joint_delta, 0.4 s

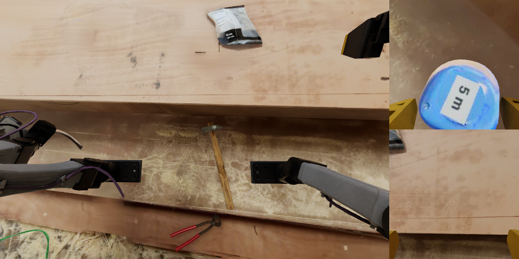R joints -13 78 98 -83 -5 -11, 278 -358 348, 47 -1 -88, 0 -100 1, 93. L joints 72 98 26 24 12 16, 143 631 34, 40 56 -72, 79 -61 -3, 68. Camera 59 -3 616, 17 1 -98, 1 -100 -1

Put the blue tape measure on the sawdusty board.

L507532483539546516458
